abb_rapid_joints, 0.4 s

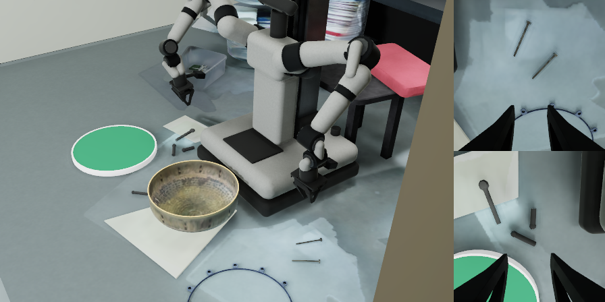R joints -32 110 -55 -130 -70 -57 -23, 166 -362 248, -20 1 -98, 5 100 0, 39. L joints -28 116 -54 -127 -84 -51 -7, 168 415 250, -14 0 -99, -5 100 1, 30. Camera 1105 1315 1300, -47 -68 -56, -82 57 0
T_ROB_R: MoveAbsJ [-31.6,110.4,-54.9,-130.2,-70.1,-57.3,-23.2], vmax, fine, tool0;
T_ROB_R: g_MoveTo 39.4;
T_ROB_L: MoveAbsJ [-27.5,116.0,-54.2,-126.6,-83.5,-51.3,-6.9], vmax, fine, tool0;
T_ROB_L: g_MoveTo 29.9;

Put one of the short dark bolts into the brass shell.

T_ROB_R: MoveAbsJ [-28.2,107.3,-57.4,-123.0,-46.8,-40.5,-37.7], vmax, fine, tool0;
T_ROB_L: MoveAbsJ [-24.7,112.4,-58.1,-117.0,-52.1,-38.9,-24.3], vmax, fine, tool0;
T_ROB_L: g_MoveTo 30.1;
